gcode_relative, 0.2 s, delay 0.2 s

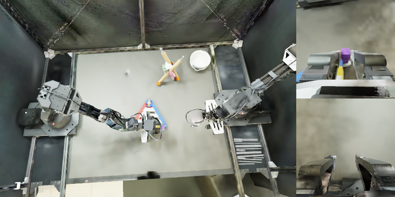R -94 -275 126, -2 17 -99, 100 9 0, 33. L -93 -70 55, -2 -88 -47, -99 8 -9, 15. Camera -283 1 1022, 34 -1 -94, -5 -100 -1

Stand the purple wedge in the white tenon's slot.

T1 G91 G1 X0.0 Y0.0 Z0.0 A0.0 B0.0 C0.0 S34.1
T2 G91 G1 X-0.1 Y-1.0 Z-1.8 A0.0 B0.0 C0.0 S0.0
